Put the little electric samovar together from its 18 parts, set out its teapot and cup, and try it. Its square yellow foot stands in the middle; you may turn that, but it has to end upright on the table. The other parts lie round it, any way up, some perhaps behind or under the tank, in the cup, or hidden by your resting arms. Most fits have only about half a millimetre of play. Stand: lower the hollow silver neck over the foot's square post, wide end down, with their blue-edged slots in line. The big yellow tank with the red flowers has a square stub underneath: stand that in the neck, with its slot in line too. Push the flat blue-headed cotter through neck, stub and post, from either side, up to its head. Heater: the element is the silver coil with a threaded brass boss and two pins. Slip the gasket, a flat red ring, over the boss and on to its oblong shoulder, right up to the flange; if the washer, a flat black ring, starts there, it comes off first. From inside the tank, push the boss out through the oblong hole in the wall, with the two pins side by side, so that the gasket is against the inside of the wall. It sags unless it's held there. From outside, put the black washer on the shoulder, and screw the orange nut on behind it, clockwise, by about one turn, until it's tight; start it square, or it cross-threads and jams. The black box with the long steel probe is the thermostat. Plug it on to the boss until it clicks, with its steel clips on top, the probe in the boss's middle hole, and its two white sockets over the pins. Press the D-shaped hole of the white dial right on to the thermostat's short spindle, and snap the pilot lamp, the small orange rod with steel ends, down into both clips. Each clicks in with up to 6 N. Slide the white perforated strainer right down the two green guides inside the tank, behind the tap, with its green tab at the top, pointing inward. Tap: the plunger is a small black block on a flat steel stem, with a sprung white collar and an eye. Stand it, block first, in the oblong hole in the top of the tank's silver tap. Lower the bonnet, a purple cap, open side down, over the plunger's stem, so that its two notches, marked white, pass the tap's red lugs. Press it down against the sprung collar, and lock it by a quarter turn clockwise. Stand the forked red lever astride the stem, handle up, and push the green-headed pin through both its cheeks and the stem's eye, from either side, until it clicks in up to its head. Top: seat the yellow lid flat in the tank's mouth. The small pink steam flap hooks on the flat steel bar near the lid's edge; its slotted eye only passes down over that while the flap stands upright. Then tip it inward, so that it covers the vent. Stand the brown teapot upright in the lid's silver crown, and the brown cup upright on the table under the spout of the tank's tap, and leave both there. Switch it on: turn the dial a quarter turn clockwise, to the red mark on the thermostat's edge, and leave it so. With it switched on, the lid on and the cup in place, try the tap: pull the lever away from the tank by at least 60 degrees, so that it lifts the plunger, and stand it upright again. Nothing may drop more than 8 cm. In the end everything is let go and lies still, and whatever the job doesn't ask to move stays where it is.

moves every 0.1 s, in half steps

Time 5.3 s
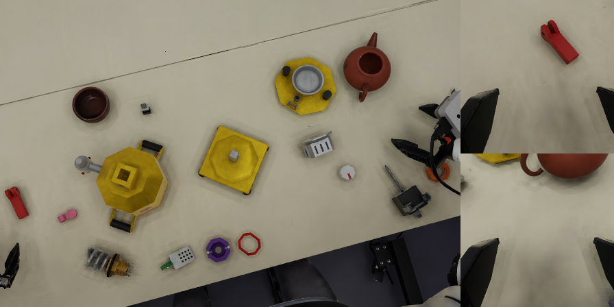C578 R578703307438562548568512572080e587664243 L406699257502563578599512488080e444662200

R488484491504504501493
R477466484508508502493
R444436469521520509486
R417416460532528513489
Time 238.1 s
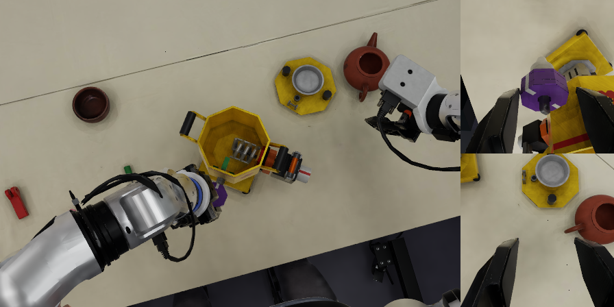C578 R557678307451581532554499584047e588624251 L494681273524596513459498591046e453620243

L474462498498474500500
L464476504498458500500
L453496510496438499493
L447508515497426497493
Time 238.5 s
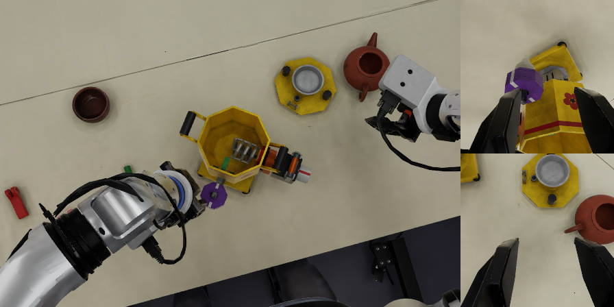C578 R557678307451581532554499584047e588624251 L486677275520596520435498576041e450618239

L444522514497420497490
L443530516497420497493
L443534518497418497491
L443538518497418497494
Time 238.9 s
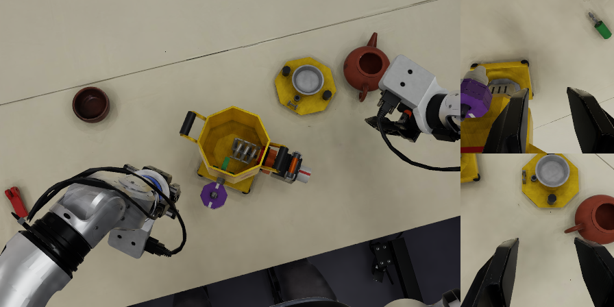C578 R557678307451581532554499584047e588624251 L476683277509596526407499537030e448621236

L441542517499418496493e483534492
L440546519498418498495e482538496
L444546522500418498500
L447546527502420498500
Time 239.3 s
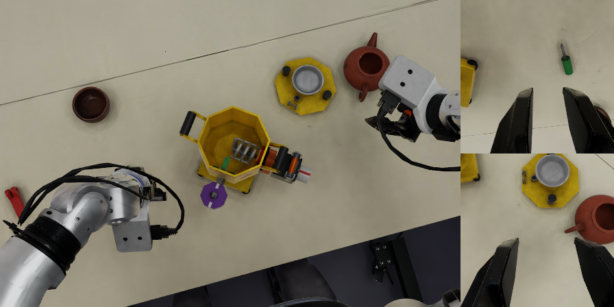C578 R557678307451581532554499584047e588624251 L465692280497597526401500489024e445627236

L456542521502436498500
L464534514502452498500
L481516510502474498500
L493506505500488500500
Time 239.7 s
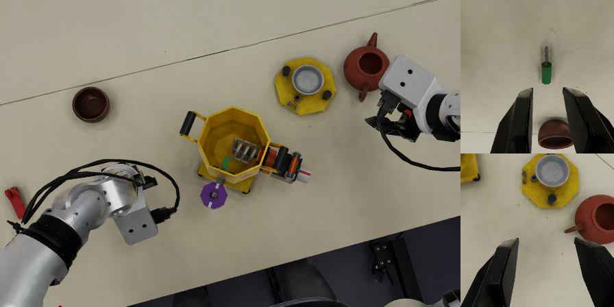C578 R557678307451581532554499584047e588624251 L460697282491596525407500464024e445630237

hold
hold
hold
hold
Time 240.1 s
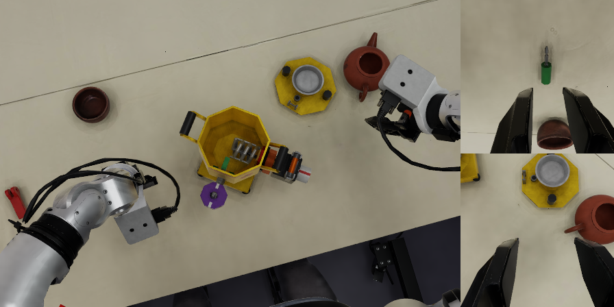C578 R557678307451581532554499584047e588624251 L460698282490596525407500463024e445631237

L497510503
L496520507502498498500
L494530509502496498500
L493532511
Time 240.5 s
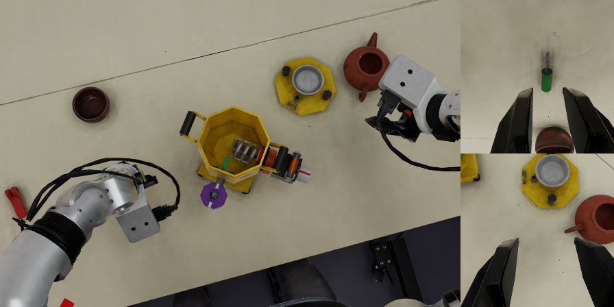C578 R557678307451581532554499584047e588624251 L459701282491597524408501462024e445633238

L493528511
L494516507
L493512505502498502500
L495514505
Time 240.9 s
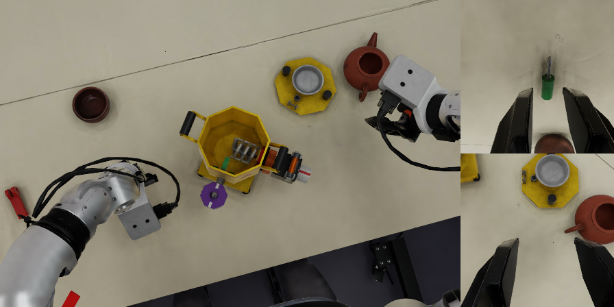C578 R557678307451581532554499584047e588624251 L459705283490596524408501461024e446635240

L497518505
L497516505
L495514505
L495514505
